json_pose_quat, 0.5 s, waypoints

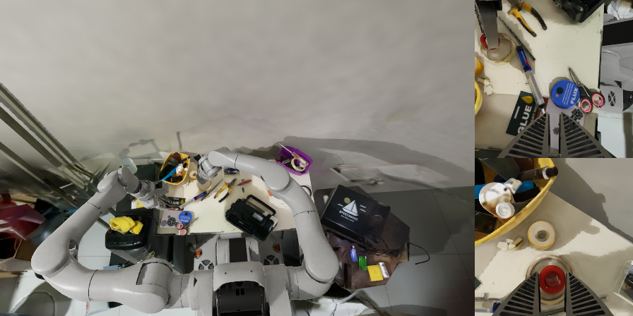R 572 158 63, 29 19 -94, 55 -84 0, 36. L 409 314 128, 3 -32 -95, -99 -12 1, 13. Camera -82 -3 1302, 53 -2 -85, -6 -100 -2
{"right": {"position": [0.572, 0.158, 0.063], "rotation": [0.052, -0.943, -0.281, -0.170], "gripper": 0.036}, "left": {"position": [0.409, 0.314, 0.128], "rotation": [0.112, 0.738, -0.654, 0.122], "gripper": 0.013}}

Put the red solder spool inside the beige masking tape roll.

{"right": {"position": [0.573, 0.165, 0.059], "rotation": [0.052, -0.943, -0.283, -0.168], "gripper": 0.030}, "left": {"position": [0.411, 0.317, 0.132], "rotation": [0.108, 0.737, -0.655, 0.123], "gripper": 0.014}}
